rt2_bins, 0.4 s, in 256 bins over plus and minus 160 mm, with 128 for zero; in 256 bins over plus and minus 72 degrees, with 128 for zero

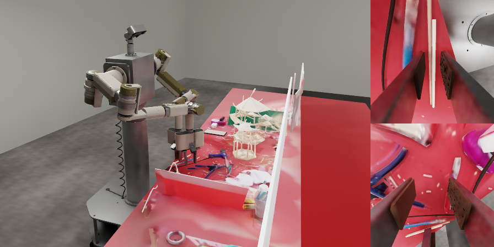R 447 -235 98, 4 0 -100, -75 -67 -3, 42. L 317 -73 24, 0 0 -100, -93 36 0, 19. Camera 938 -1679 866, -32 88 -34, 94 34 0

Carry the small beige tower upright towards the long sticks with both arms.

0 156 183 126 118 89 163 134 157 159 176 99 116 160 197
